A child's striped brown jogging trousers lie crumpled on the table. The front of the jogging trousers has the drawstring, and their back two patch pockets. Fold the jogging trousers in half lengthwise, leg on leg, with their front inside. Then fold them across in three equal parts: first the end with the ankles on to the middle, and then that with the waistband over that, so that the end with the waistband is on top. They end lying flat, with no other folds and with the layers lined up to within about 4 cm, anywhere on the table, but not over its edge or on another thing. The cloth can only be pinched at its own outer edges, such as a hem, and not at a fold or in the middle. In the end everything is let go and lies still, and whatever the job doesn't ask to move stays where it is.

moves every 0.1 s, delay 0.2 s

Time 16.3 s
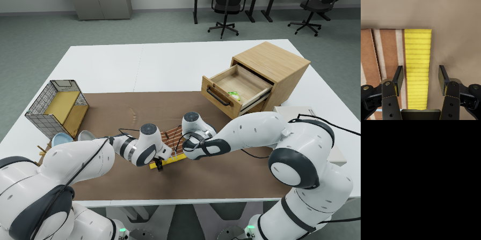C550 R510735380500600499538499407052e581604311 L466734362502600500531499405056e410600282

R504501500 L499505505
R504501500 L499504505
R504501499 L499503505
R504501499 L500501504
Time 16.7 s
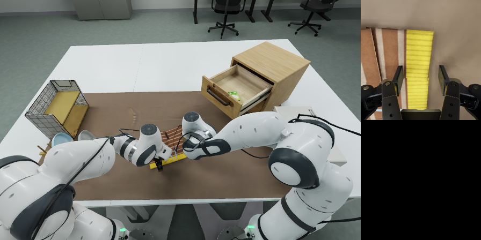C550 R510735380500600499538500407052e581604311 L466735362501600500530500405056e410600283

R504501498 L501499504
R504501498 L501498503
R504500498 L501498502
R503500498
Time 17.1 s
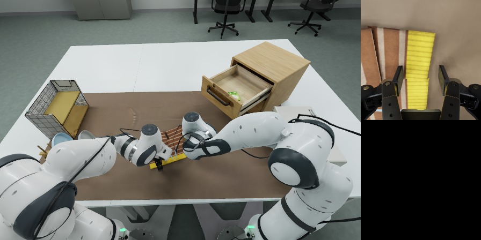C550 R510735380499600500538500407052e581604311 L465735363500600501531500405056e411600284

R503500499
R502500499
hold
hold
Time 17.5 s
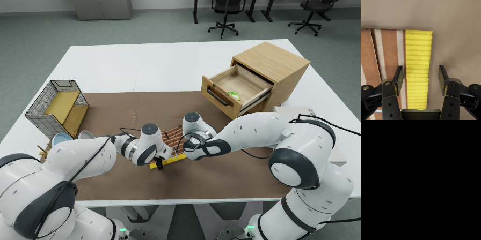C550 R511735380500600500537500407052e581604310 L466735364501600501531501405056e411600285

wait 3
R500503499 L499503499
R500506499 L500506499
R500506499 L500505499
R500506499 L500504500
R500506499 L500503500
R500506499 L500503500
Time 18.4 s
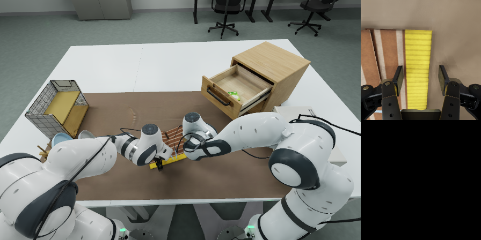C550 R511735380500600500537500407053e581604310 L466736363500600500531500405056e411600285

R500506500 L500503500
R500506500 L500503500
R500506500 L500503500
R500506500 L500503500
R500506500 L500503500
R500506500 L500503500
R500506500 L500503500
R500506500 L500503500
R500506500 L501503499
R500506500 L501503499
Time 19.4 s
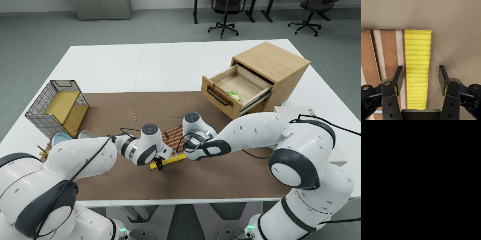C550 R511735380500600500537500407053e581604310 L465736364500600500531500405056e411600285

R500506500 L501503499
R500502500500501500482 L501501499500500500478
R500498500500501500482 L500498499500500500478
R500498499500500500460 L500498499499500500460
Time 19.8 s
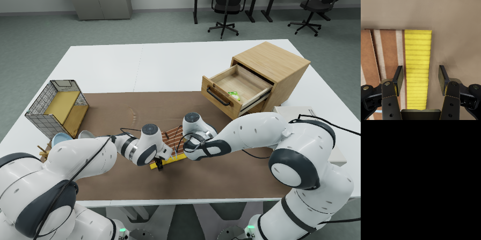C550 R511735380500600500537500407051e581604310 L465736364500600501531500405056e411600285

R500501497499500500464 L501501494498500500460
R500501498499500500466 L499502495498500500466
R500502500499500500480 L496503495498500501478
R499501501499500500488 L494503496498499501488
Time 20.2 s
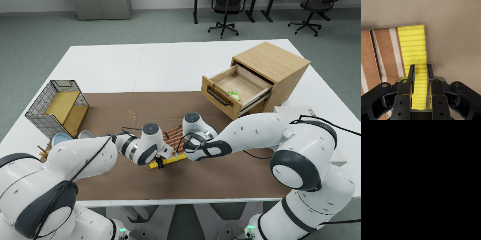C550 R511734379500600501537501407012e581603309 L467735364500600502531502405012e411600285

R498501500499500500488 L494502496498499501488
R497501499499500500488 L494502496498499501488
R497501499 L494502496
R497501499 L494502496
R497501499 L494502496
R497501499 L494502496
R497501499 L494502496
R497501499 L494502496
R497501499 L494502496
R497501499 L494502496
R497501499 L494502496
R497501499 L494502496
R497501499 L494502496
R497501499 L494502496
R497501499 L494502496
R497501499 L494502496
R497501499 L494502496
R497501499 L494502496
R497501499 L494502496
R496496502 L494497498
R496492504500499501490 L493493501500500501490
R494479510503499502490 L491480507502500502490
R492467516505499503490 L490468513505500503490
R488449527509499504490 L487450523509499504490
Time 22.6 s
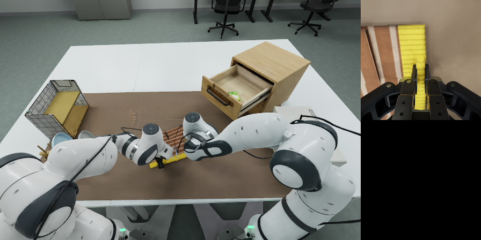C550 R512734380500600501536501407012e582603308 L467735365500600502531502405012e411600284

R484435535513499505490 L487435530512499505490
R482427543516498506490 L485425536515499505490
R481424547517499507490 L484422539517498506490
R480426552518499508490 L482424542518498507490
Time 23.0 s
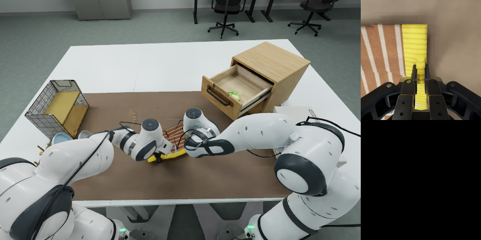C550 R510722388497599511536511407012e583601304 L464723373496599511531512406012e409600280

R478429556519499508490 L481428544519498507490
R477432559520499508490 L481431546519498507490
R476434560520499509490 L481433547519498508490
R476435561520499509490 L481433548519498508490
